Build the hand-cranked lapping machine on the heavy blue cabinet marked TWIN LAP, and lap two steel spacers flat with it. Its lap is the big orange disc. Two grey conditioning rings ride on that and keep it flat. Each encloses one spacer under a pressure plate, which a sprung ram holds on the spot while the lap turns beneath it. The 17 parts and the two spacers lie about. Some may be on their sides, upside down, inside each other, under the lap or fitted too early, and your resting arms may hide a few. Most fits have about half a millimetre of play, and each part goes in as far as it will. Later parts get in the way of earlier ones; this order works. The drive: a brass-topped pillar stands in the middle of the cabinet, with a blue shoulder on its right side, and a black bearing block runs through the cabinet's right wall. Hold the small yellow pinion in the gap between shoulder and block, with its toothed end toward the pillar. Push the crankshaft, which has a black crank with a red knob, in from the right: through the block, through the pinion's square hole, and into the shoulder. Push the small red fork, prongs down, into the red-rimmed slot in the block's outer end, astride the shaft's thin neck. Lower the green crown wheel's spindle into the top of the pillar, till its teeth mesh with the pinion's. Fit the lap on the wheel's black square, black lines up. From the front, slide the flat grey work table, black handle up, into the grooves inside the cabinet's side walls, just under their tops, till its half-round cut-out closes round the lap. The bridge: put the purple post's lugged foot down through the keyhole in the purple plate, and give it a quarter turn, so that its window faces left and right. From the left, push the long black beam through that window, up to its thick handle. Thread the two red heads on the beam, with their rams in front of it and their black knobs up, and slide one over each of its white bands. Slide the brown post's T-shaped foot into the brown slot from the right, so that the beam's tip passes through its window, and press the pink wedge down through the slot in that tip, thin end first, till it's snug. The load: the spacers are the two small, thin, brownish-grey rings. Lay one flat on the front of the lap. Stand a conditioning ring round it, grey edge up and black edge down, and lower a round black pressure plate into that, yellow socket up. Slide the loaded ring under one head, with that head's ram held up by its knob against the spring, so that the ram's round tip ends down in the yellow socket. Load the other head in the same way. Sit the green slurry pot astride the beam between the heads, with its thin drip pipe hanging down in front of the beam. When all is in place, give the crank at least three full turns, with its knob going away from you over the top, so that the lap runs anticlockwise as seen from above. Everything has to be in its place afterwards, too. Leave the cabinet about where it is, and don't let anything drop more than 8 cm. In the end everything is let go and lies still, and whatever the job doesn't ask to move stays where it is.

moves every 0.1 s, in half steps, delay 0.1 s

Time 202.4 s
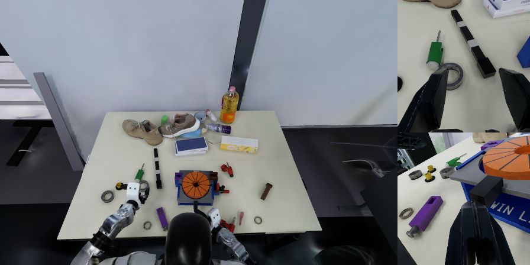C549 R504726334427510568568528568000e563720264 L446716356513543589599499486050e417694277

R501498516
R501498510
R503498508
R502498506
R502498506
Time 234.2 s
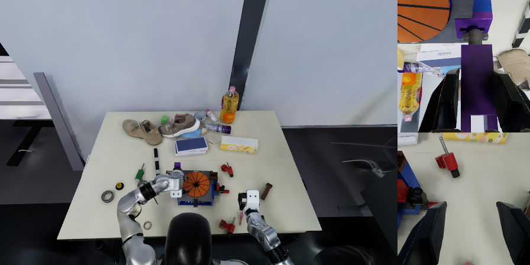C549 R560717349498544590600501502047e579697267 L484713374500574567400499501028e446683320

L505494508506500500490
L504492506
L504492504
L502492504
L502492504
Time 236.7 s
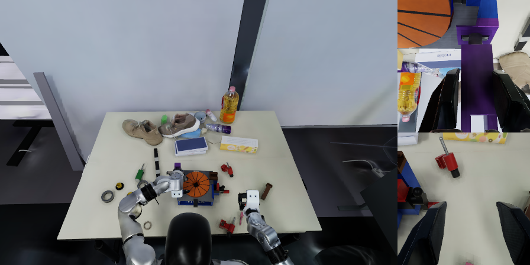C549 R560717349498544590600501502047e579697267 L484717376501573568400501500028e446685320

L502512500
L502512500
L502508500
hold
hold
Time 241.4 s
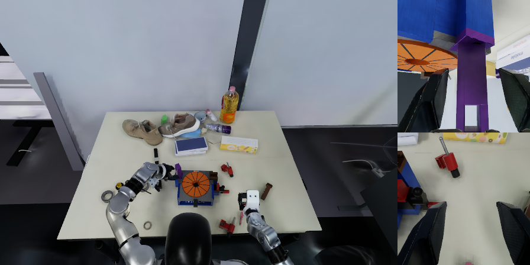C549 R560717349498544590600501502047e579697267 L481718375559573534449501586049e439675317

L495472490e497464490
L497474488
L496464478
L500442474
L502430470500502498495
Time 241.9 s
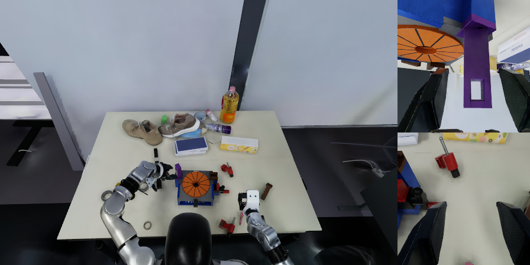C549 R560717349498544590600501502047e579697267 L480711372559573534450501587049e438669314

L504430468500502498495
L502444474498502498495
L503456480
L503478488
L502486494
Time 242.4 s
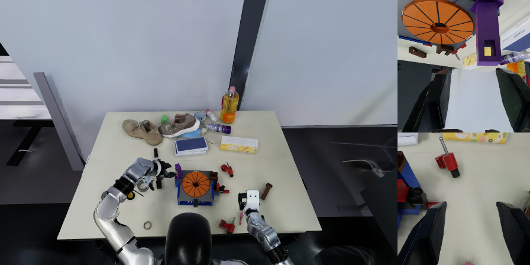C549 R560717349498544590600501502047e579697267 L480699367559574533450502587043e436663310

L504492498
L502492500
L504492502
L504492502
L504492502e502490496
L504492502e502490496
L502492502
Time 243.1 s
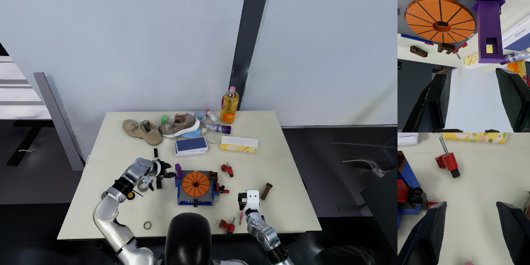C549 R560717349498544590600501502047e579697267 L480698366559574532450502587043e436662309

hold
L502496502
L502494502
L502494502
L508494499502502496500e500500500
L526496492499506490500e502502504
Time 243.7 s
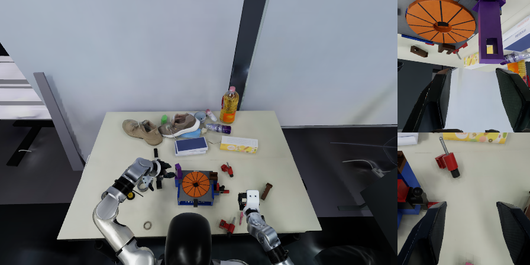C549 R560717349498544590600501502047e579697267 L480698366560573532450502587043e436661309

L549498480493514482500e507506510
L576500466486524475500e511512517
L597498451479530465500e516518523
L614484438475536454500e518522527
L625472423470540444500e522528528
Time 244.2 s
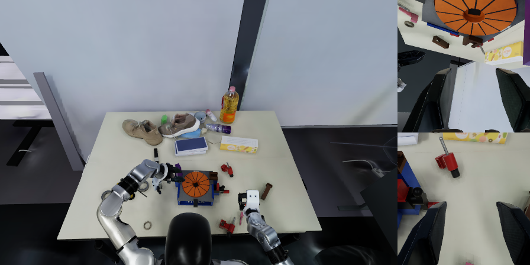C549 R560717349498544590600501502047e579697267 L493700359574566516464518592043e438664312

L630456410463544436500e526534530
L624434405459544427500e526540530
L611414404452542417500e528546530
L594390409445538408500e530554526
L569370423441534402500e532560524
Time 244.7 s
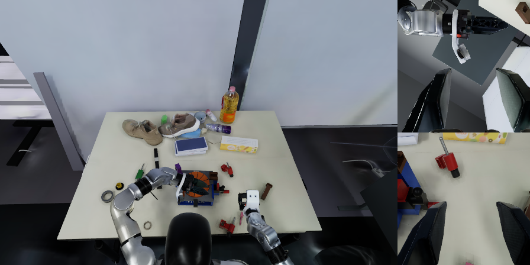C549 R560717349498544590600501502047e579697267 L520692339594521474511554583043e445673319

L540356445434528396500e533566520
L508350477430520393500e535570514
L479358512424512391500e535572508
L451376544420504391500e536574499
L425404578416494394500e535574491
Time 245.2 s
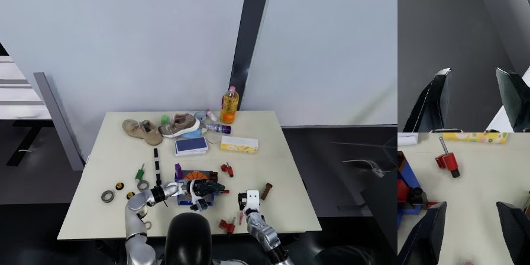C549 R560717349498544590600501502047e579697267 L526666332572436471569558544043e453689322

L409440599410488396500e537576485
L398482614409482402500e537572479
L392524620407478410500e534568473
L396566616406474419500e532564468
L405596601407474426500e533560464
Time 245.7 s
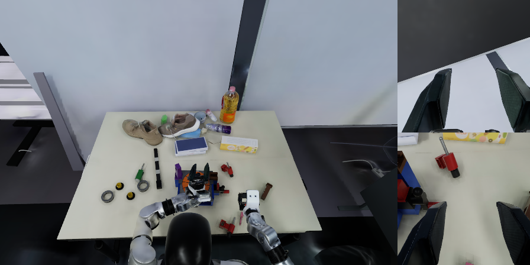C549 R560717349498544590600501502047e579697267 L510660351515405529594523527043e460704319

L416622584407474436500e531554462
L430636561414476444500e529546460
L445640538418478452500e527540462
L461638519425482459500e525534464
L472626504433486465500e522528466
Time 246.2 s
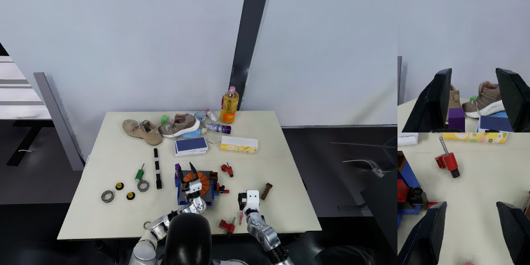C549 R560717349498544590600501502047e579697267 L493688369466451580592501539043e467716310

L485608493444488470500e520522470
L493586486456492477500e518516475
L499562486469496484500e513512481
L501538488481498489500e507508487
L505512492492502495500e504504494
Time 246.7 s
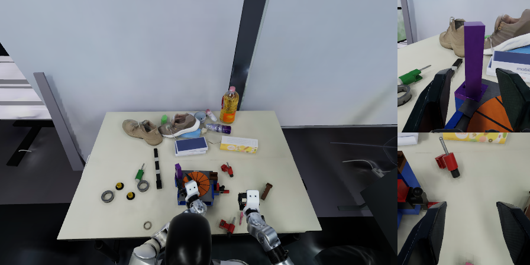C549 R560717349498544590600501502047e579697267 L488713368451497587587502549043e471721303

L508500493
L508496495
L508496495
L508496495
L508496495
L508496495
L508496495
L508494495
L508496495
L508496495
L508496495
L508496495
L508496495
L506494498504506498500
L504494500506508498500
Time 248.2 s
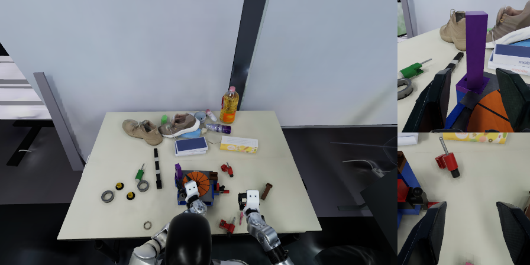C549 R560717349498544590600501502047e579697267 L488715368451501587587502549043e472722303

L502492500506510498500
L502492502506510498500e501514480
L502492506504508498500e509512479
L495488510506504500500
L489486521506502502500
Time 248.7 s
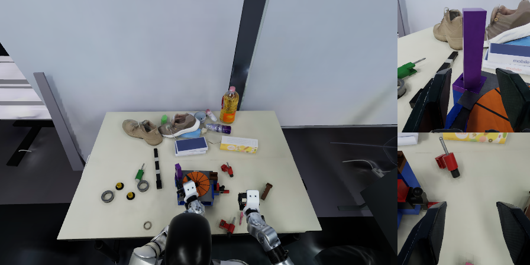C549 R560717349498544590600501502047e579697267 L488715369456501590590500544043e471723301

L490490523
L492492523
L493492519e508498501
L495494516e510500499
L495490514
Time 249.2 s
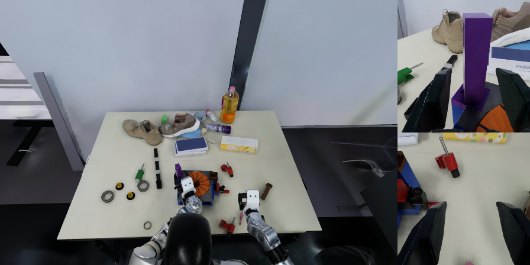C549 R560717349498544590600501502047e579697267 L485715374456501590590499544043e471722302

L493492515
L501490508
L501488508
L501488508
L502488506
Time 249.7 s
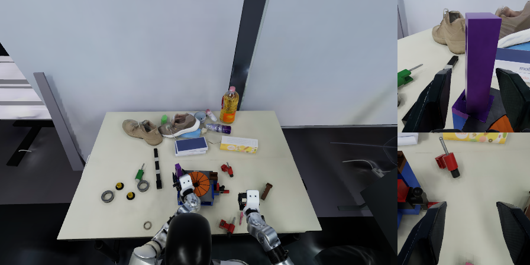C549 R560717349498544590600501502047e579697267 L483715377456501590590500544043e472722302

L504488502
L506488500504502500460
L506488500504502500460
L506488500504502500472
L506488500504502500482
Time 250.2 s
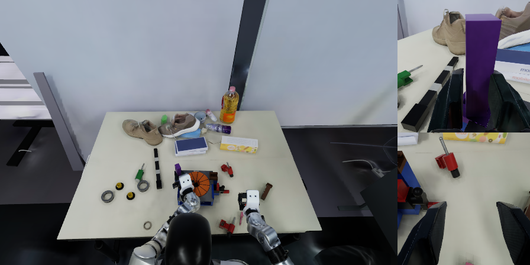C549 R560717349498544590600501502047e579697267 L483715377455501590590500545020e471722303

L506488500504502500482
L506488500504502500482
L506490500
L506490500
L506490500
L506490500
L506490500
L506490500
L504492500
L504492500
L504492500
L502492500
L502492500
L502492500
L502492500
L502492500
L502492500
L502494500
L502494500
L502494500
L502494500504506500490
L502494500504512500490
L504494500504524500490
L504494500502532500490
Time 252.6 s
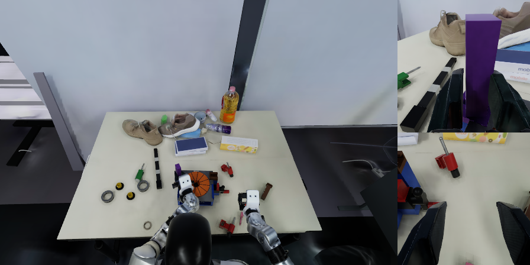C549 R560717349498544590600501502047e579697267 L483715377460500592592500540020e469722302

L506494500502538498490
L506494500500540496490
L506494500500540496490
L506494500500538496490
L504494500502530494490
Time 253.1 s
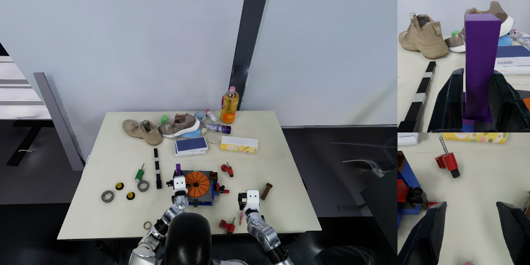C549 R560717349498544590600501502047e579697267 L484715377487500599599502513020e459724300

L502496500501522492490
L500496500501512492490
L500496500502506494490
L500496500500502494490
L500496500500502494490
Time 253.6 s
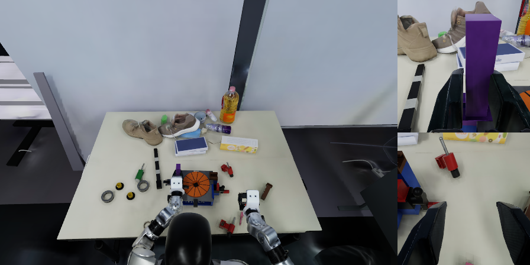C549 R560717349498544590600501502047e579697267 L484715377498500600600502502020e454724299

L500496500500502494490
L500496498502502494490
L500496498
L500496500
L500496500
hold
hold
L500496500
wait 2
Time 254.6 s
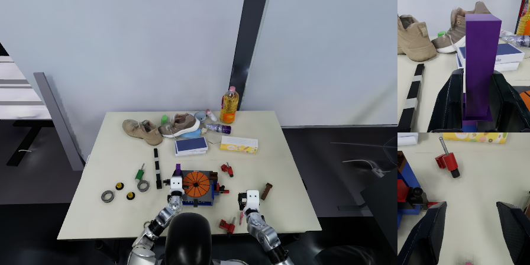C549 R560717349498544590600501502047e579697267 L484715377498500600600501502020e454724299

hold
L500496500500502496522
L500496500500500496522
L496502500498498498518
L486530503490494505500
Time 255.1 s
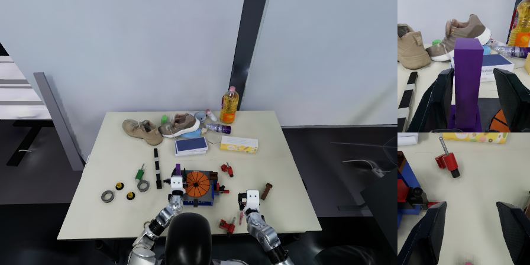C549 R560717349498544590600501502047e579697267 L487710377502495600600496498040e455724299

L484530503490496505500
L484530503490496505500
L484532503488494505500
L482532503488494505500
L482532503488494505500
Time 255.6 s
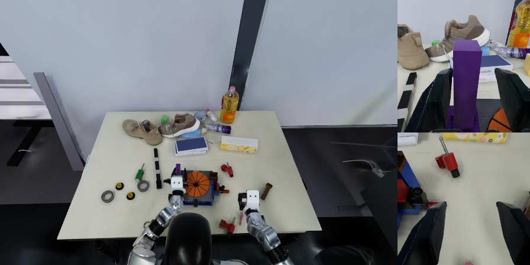C549 R560717349498544590600501502047e579697267 L487710377502495600600496498041e455724299

L484532503488494505500
L484532503488494505500
L484532497488494505500
L483532493488494505500
L484530479490496505500
L486530469488496505500
L485520459490494505500
L487512455490494507500
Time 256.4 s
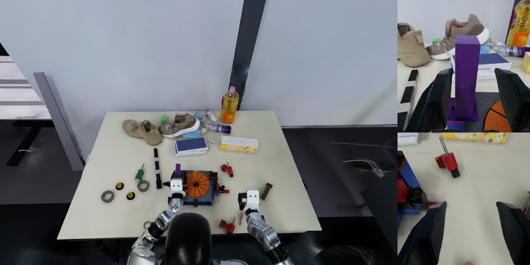C549 R560717349498544590600501502047e579697267 L487710373502495600600495498041e454725297

L485512461488496507500
L486514471488496507500
L482522477484494505500
L474528478480492505500
L460540473470490506500
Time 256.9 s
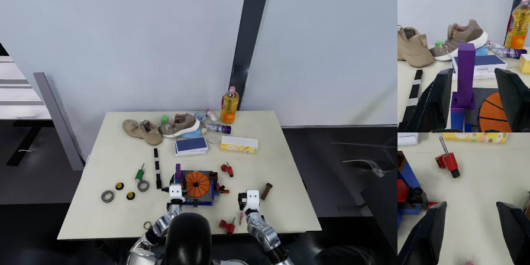C549 R560717349498544590600501502047e579697267 L486706365501495600600495499041e452726294

L448546468464488505500
L437564466456486505500
L430576469452484503500
L448564480462488505500
L453570489462490505505
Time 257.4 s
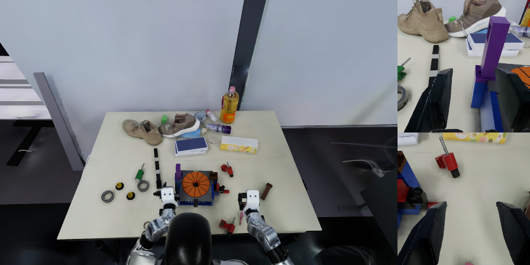C549 R560717349498544590600501502047e579697267 L478711359494513599600494506041e451727290

L449584494460490505505
L450586496460490503500
L450592502462490505500
L454594505464490505500e479496487
L454598507464490505500
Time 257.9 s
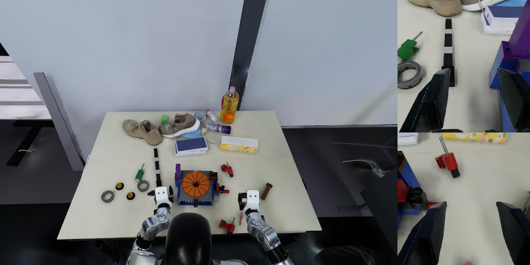C549 R560717349498544590600501502047e579697267 L469721359489532594599495514046e450727288

L466574500472492502500
L472566500474494502500
L472562502476494504500
L472566502476494504500
L474558502480496503500
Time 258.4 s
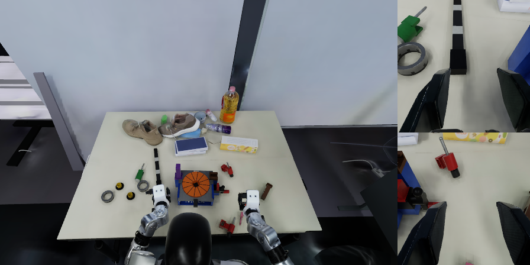C549 R560717349498544590600501502047e579697267 L465731362486544589598496518046e448727288

L474550500482496505500
L474544498484494507500
L476540498486494507500
L478540498486496505500
L480542497486496505500
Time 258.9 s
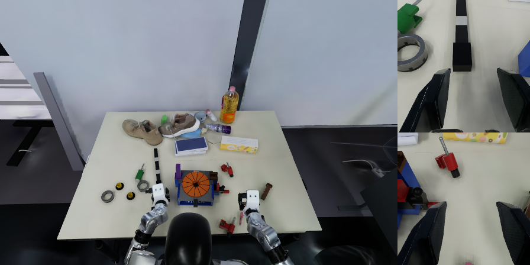C549 R560717349498544590600501502047e579697267 L463736363485547587598496519046e448726289

L480542495484496505500
L479538493486496505500
L483532491486498505500
L483530489488498505500
L483528489488498507500
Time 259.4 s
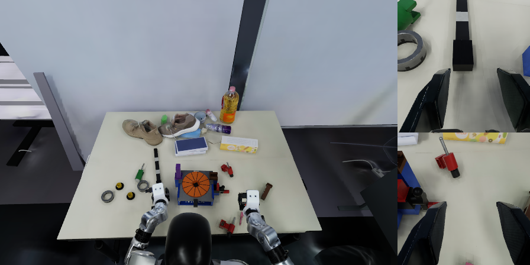C549 R560717349498544590600501502047e579697267 L463738364485549586598496519046e448726289

L483528489488496507500
L481530489488496507500
L481528489488496505500
L483528489488498505500
L483528487488498505500
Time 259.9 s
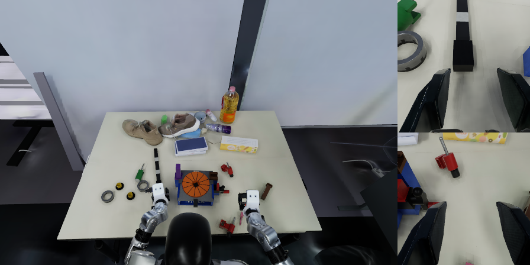C549 R560717349498544590600501502047e579697267 L463738365485549586598496519046e448726289

L483528487488498505500
L483528487488498505500
L483528487488498505500
L483528487488496505500
L479532491486496505500
L475536494486496507500
L470546500484496507500
L464552507485494509500
L463556511483494509500
L465556513483496509500
L467552512484496507500
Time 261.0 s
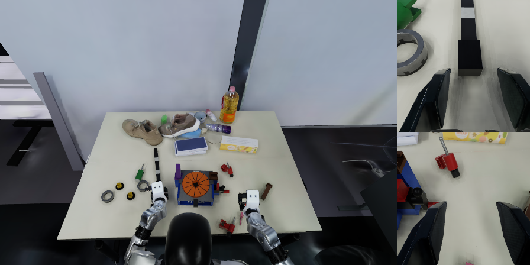C549 R560717349498544590600501502047e579697267 L460742368483551584598498520046e447725291

L471548510486496505500
L474542504488496505500
L476538500488496505500
L477532494490496507500
L477528490490496505500
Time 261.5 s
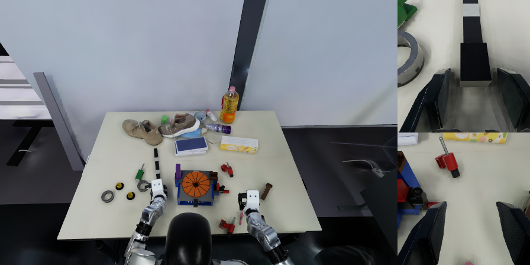C549 R560717349498544590600501502047e579697267 L459746372483552584598499520046e447724294

L479526487488496505460
L479528485488496505460
L479530485488496505469
L479528485488496505476
L479528485488496505476
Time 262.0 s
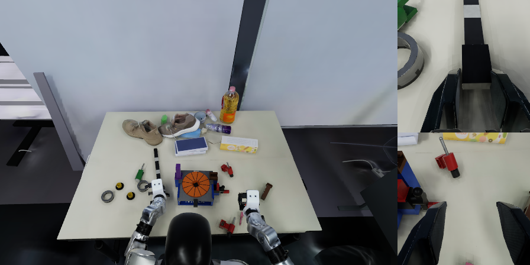C549 R560717349498544590600501502047e579697267 L459746372483552584598499520026e448724294

L479528485488496505475
L479528485488496505490
L479528485488496505490
L479522485488496505490
L481516487488496505490
L485500487490496503490
L489486491490498503490
L493474492494498500490
L496464498
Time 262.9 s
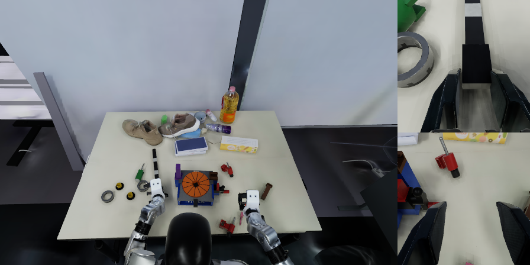C549 R560717349498544590600501502047e579697267 L457745371480555581598503522026e447724295

L498466500
L498474502
L498488500
L498492500
L498496500
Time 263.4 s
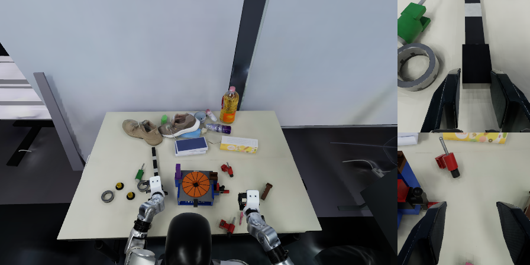C549 R560717349498544590600501502047e579697267 L457740371480555581598503522026e447723297

L498496500
L498496500
L498496500
hold
hold
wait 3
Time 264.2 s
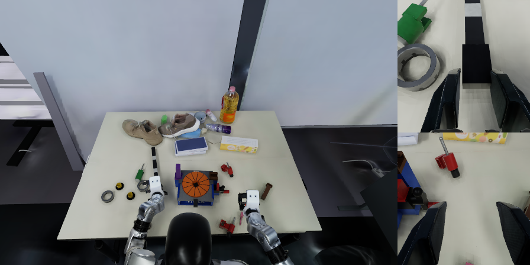C549 R560717349498544590600501502047e579697267 L456739371480555581598503522026e447723297

hold
hold
L496500494500504500490
L493500486500510500490
L482500469498518500490
L477502458498526498490
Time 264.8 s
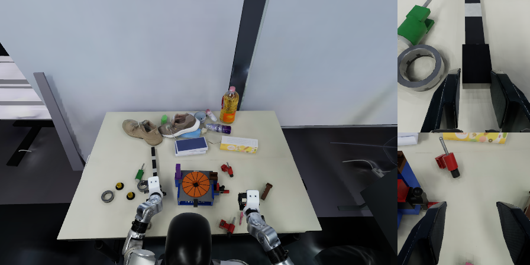C549 R560717349498544590600501502047e579697267 L455739370483555582598503519026e444722294

L468500444498532498490
L467498436500538496490
L481496457502528496490
L479490459504528496490
L472492452502532494490
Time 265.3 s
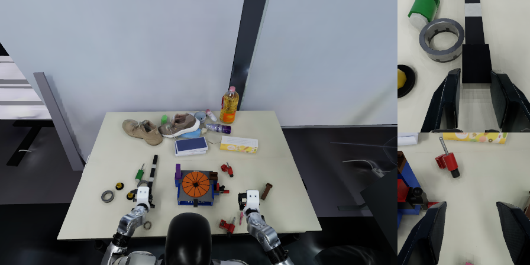C549 R560717349498544590600501502047e579697267 L449740357503557582600502495026e430717281

L465496456500524500490
L467488460504526498490
L463488453506530498490
L461494457502522502490
L459486463506524502490
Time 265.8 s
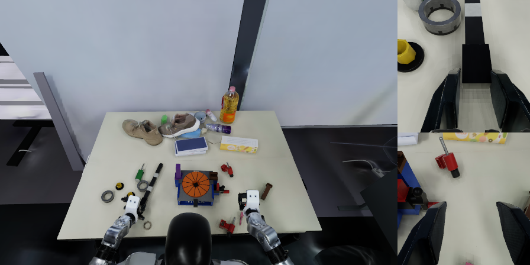C549 R560717349498544590600501502047e579697267 L443741345522559578596499473026e423708268

L453490453506530502490
L453496459502522504490
L453490461506524504490
L452492447502530502490
L452500451500522504490
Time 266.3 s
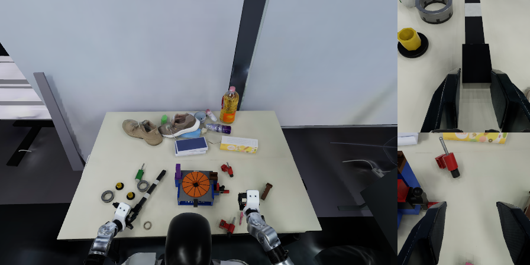C549 R560717349498544590600501502047e579697267 L438739338538556574589498455026e422702261

L455500457500522504490
L459500459500522504490
L457506457498518504490
L461510461498514504490
L468512466498510504490
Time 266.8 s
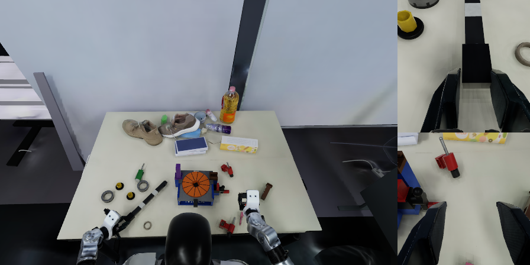C549 R560717349498544590600501502047e579697267 L431739328552556565579498438026e422699257

L472512472498506502490
L478516479
L481520485
L483522487496498502490
L485524487
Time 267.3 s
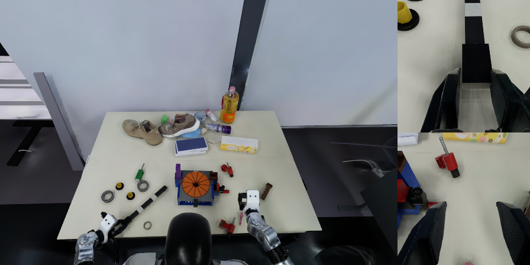C549 R560717349498544590600501502047e579697267 L428741324557555561574499433026e422701258

L487524487
L487520487
L487514489
L487512491
L487510491
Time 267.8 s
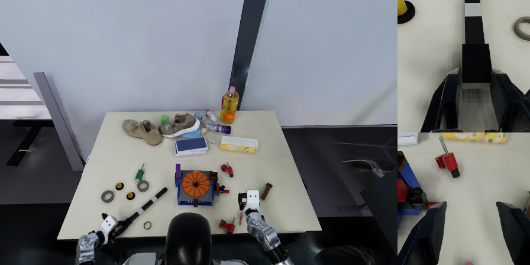C549 R560717349498544590600501502047e579697267 L428744324557556561573500432026e422702259

L487508489
L485508489496496502490
L485508489496496502490
L487508489496496500490
L487508489496494500490
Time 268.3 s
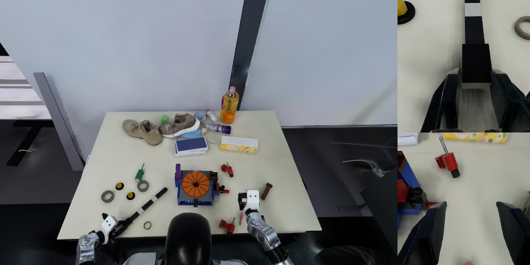C549 R560717349498544590600501502047e579697267 L428744324557555561573500432026e423703259

L487508489496494500490
L487506489496494502490
L487506489494496502490
L487506491496496502490
L487506489496496500490
